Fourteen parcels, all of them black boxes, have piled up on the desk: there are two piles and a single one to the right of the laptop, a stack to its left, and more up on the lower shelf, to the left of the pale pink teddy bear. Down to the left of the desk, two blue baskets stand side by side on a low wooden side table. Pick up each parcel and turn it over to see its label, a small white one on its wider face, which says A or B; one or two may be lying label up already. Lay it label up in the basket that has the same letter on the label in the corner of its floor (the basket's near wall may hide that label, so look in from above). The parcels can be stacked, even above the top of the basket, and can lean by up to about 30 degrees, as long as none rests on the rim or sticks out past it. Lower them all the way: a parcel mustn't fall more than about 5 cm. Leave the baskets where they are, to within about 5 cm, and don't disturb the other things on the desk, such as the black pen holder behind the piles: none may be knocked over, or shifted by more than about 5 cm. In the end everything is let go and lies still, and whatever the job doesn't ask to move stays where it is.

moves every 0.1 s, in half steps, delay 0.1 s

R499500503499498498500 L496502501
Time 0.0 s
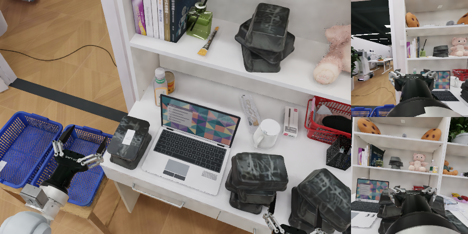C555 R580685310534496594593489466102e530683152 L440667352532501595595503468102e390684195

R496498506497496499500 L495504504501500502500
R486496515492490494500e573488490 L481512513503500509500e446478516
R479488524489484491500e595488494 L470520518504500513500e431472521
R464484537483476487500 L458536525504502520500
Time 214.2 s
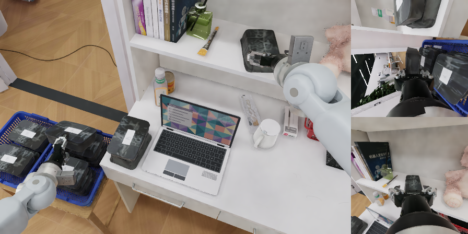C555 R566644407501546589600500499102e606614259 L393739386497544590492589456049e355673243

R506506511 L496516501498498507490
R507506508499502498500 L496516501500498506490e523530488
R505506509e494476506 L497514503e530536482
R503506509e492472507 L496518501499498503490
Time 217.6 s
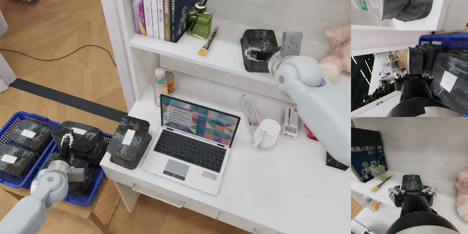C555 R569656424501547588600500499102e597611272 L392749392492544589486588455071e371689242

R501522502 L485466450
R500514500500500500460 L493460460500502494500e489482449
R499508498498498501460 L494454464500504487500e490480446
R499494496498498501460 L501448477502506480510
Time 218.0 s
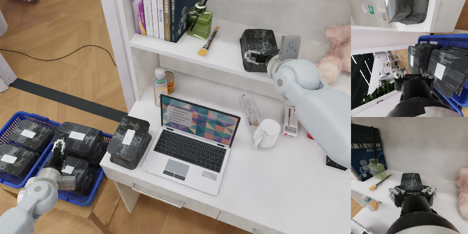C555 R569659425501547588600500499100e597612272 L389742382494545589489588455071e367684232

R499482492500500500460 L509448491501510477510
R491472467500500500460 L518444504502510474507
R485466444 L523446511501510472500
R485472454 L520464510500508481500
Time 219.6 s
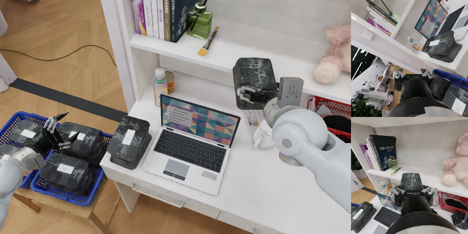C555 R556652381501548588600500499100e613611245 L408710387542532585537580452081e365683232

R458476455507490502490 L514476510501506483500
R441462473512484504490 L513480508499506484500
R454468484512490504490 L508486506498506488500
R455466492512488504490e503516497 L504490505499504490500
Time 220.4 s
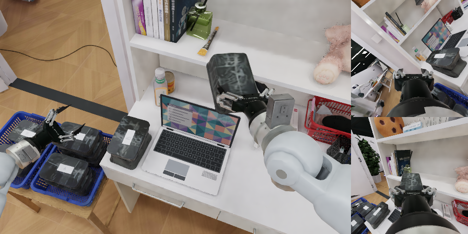C555 R537640372484534593599504516100e615614240 L413702389555521581549570449081e366685237

R441468501514484504490 L509492501499506485500
R434464499514482504490 L507492502499506485500
R460480499507488502490 L504500501497502492500
R458486501511484501490e499520509 L505498503499504490500
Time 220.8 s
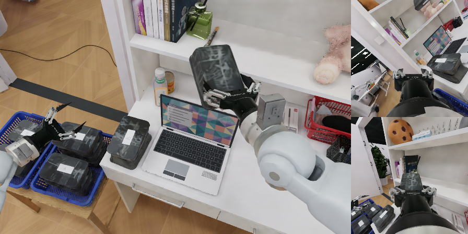C555 R526634372473526593596505526100e614615242 L414700390559516579553566447081e367686239

R441484505515476499490e497528516 L511490503499506484500
R453494505509482501490 L507496502498504488500
R452498508510478499490 L511494501497506486500
R437502508516470497490 L513488502497508480500
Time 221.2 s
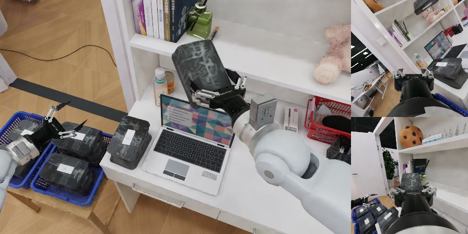C555 R515631372459518589591502541100e614618245 L416697390563510577557560445081e368687241

R434512511515468495490 L512488504499508479500
R437516513513468494490 L512490504499508479500
R437510515513468496490 L514490504497508478500
R436510515515468495490e477530546 L512488504497508478500
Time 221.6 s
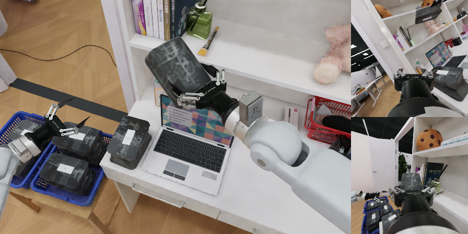C555 R500632374438510578578493562100e611621252 L419693391569500573563551441081e370688245

R436512515515468495490e473532551 L512488504499508479500
R436508515514468497490 L512490504499508479500
R438506516515468495490 L514490504497508478500
R438508516515470495490 L512490504497508478500
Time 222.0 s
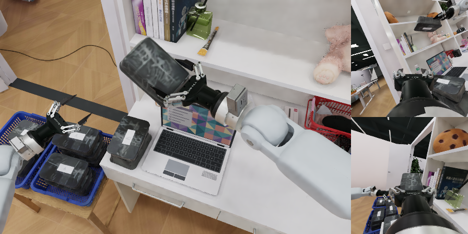C555 R485633375420505560559482579100e605625262 L421689392572488568566540437081e372690249

R465508516508484497490 L508496504498504488500
R470508512508486497490e473518532 L508498504499504490500
R463506508509480497490e467520539 L509492501500506487500
R459504510508480497490 L509494501500504487500
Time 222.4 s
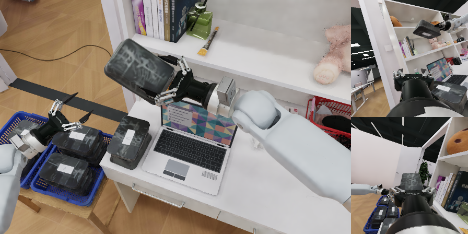C555 R475635376412503547544474586100e599626271 L423687392573481565568532434081e375692253

R480500511506490498490 L505500503497502492500
R485500511506494498490 L506500500498502494500
R481500506506490498490 L504496501500504494500
R478500503504490499490 L506498500500504494500
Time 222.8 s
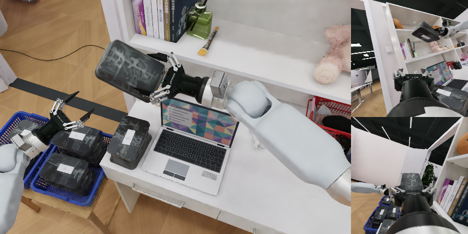C555 R470635377408503538535469588100e593627277 L424685393573477564568528432081e377693254

R485502507504494499490 L504500501498502494500e516510505
R487500506504494501490 L506502500498502494500e518510503
R489500504504494501490 L501498502
R489502504502494499490 L501496502499502496500
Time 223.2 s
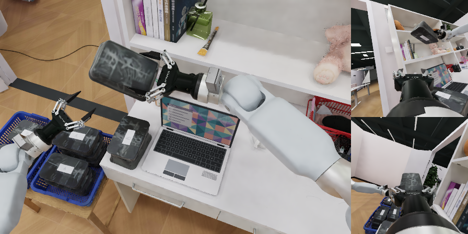C555 R466635378405502533530466589100e589628280 L425685393573474563568525431081e379695256

R489502504502494499490 L503496501500502494500
R493500504
L502506499
hold
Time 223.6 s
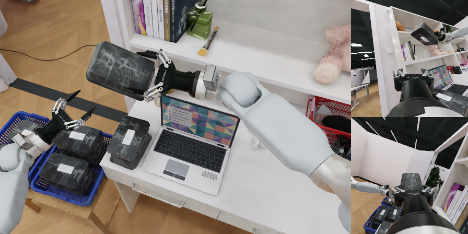C555 R464636378405503530527465590100e587628282 L425684393573472562568524431081e380695256

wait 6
L503496497497500499500
L504492494495500497500
L514474485487502487500
L522460478480502479500
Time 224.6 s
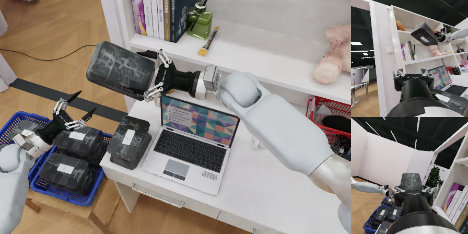C555 R464636378405502530527465590100e587628282 L427683392572472563569516429081e380695253

L530450471477502476500
L533442466475502475500
L534440463475504475500
L536438463475504475500
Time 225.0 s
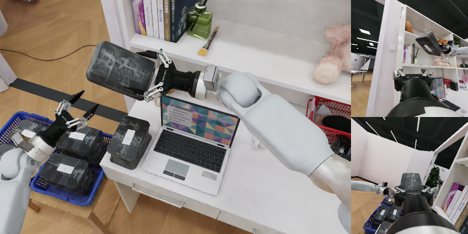C555 R464636378405502530527465590100e587628282 L432674387568472568569492428081e380696245

L535440465475502475500
L536440463475502475500
L534440463475504475500
L534438463477504474500
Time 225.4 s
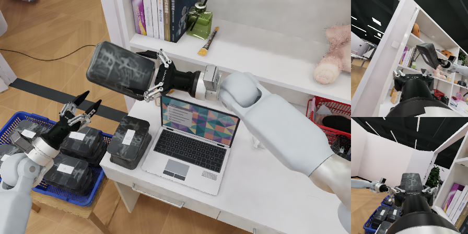C555 R464636378405502530527465590100e587628282 L438664381564473572563463431081e384698237

L532440464477502474500
L534442463475502475500
L534440463475502475500
L534438463475504477500e501498483
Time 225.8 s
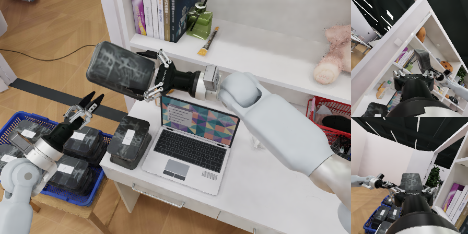C555 R464636378405502530527465590100e587628282 L445653374559476577552438441081e390700231

L533438466477504476500e486492490
L539446464476504479500
L540456480481502481500
L540454499489502485500e476494535
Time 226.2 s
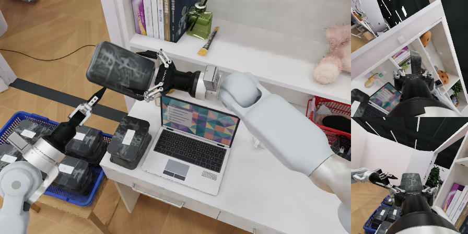C555 R464636378405502530527465590100e587628282 L451642369557481580538420454081e391700231

L540470525494502494500e450486559
L541484541
L530492539
L518496530
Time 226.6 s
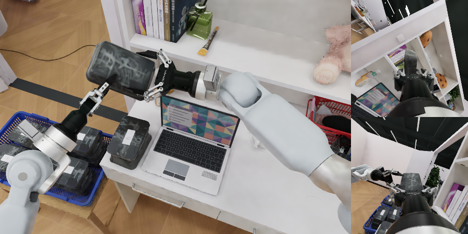C555 R464636378405502530527465590100e587628282 L459636374557481580533416457081e388700241

L509500516498500501460e479490520
L502502506500500500460e477488506
L500504500500500500460
L500504500498500501460
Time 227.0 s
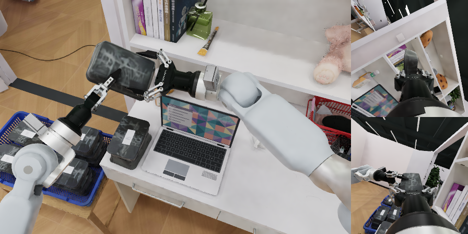C555 R464636378405502530527465590100e587628282 L460636377556481580533416457048e386699246

L502502499498500501460
L502502499501500502460
L500502500501500502460
R499496498500500500514
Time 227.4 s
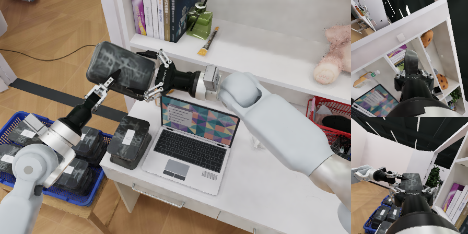C555 R464636378405502530527465590100e587628282 L460636377556481581533416457046e386699246

R501494497 L500502500
R507480489 L494514506
R515468482 L489524512
R523470480499502498500 L473542522504500507490e466482488
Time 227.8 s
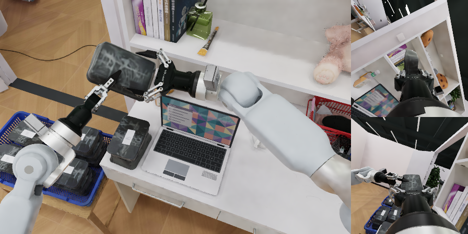C555 R465633377404502529527465590101e588627281 L460638377557481580533416457046e385699245

R522480478497502497500 L462552525509500516490e452472489
R520486478497502497500 L455558530508498516490
R518500484495504497500 L451550525511498521490
R515514487494504496500 L448548522516500528490
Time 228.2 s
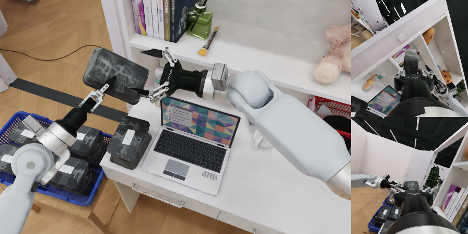C555 R469630373405504531528467590101e593625277 L454647381559482578542423451046e378694243

R513522487494504496500 L442550523517500532490
R513522489494504496500e516510484 L441552524517498532490e450460502
R515522489494504496500 L441550524517498532490
R515522489493504498500 L442550523517500532490
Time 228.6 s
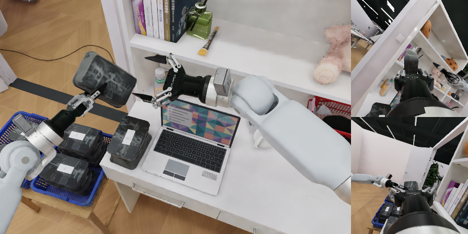C555 R471633371406508533530469591101e596625274 L444657385564486576557443441046e368687243

R515524487492504496500 L441548524519500532490
R515526487492504496500 L441548524519500532490
R515524487492504496500 L440548522516500530490
R515524489492504496500 L440548522517500532490
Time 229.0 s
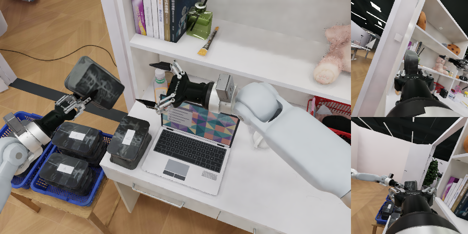C555 R473637369407512536531473591101e599626271 L433667389568491573567466434046e361680246

R513524489494504496500 L440548522519500532490
R513524489494504496500 L442548523519500532490
R515526487492504496500 L444552523517500532490
R515524489492504496500 L444546521519500532490
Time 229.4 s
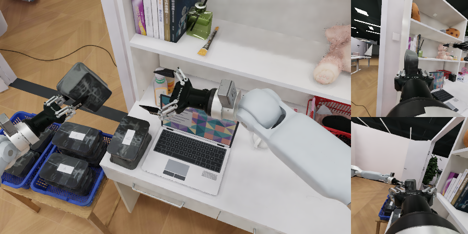C555 R476642367409516538533476591101e601625268 L422677393570498571571493430046e357675249

R515524487494504496500 L444546521519500532490
R515524487494504496500 L444548521516500530490
R515524487492504496500 L443544519516498530490
R515524489492504496500 L442546517515498531490
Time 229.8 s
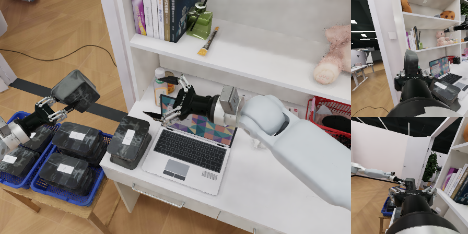C555 R478646364410520539535479591101e603626266 L412687396570505571569520430046e354671253

R515524489494504496500 L441546513510496528490
R515524489494504496500e509512484 L441544511505494528490
R515524487492504496500e509512484 L441544507506494530490
R513522487492504496500 L441540507506494530490
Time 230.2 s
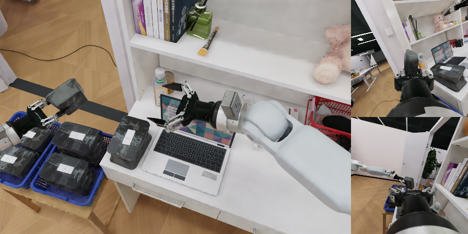C555 R481650362412524541537482591101e605626263 L400697399566516573564539434046e352667254

R513522489492504496500 L441540507505492528490
R515522489492504496500 L441540507505494528490e496494495
R515524489494504496500 L442542504503494528490
R515524487494504496500 L439538508505492528490
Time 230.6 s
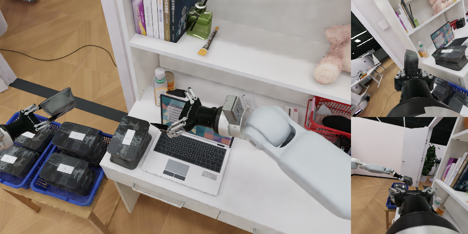C555 R483654360414528542539485591101e606627260 L389707400558527577556554438046e350665253

R515524487492504496500 L443538506506494530490
R515524489492504496500 L443540506506494530490
R515524489494504496500 L445542506505494528490
R515524487494504496500 L444544504503494528490
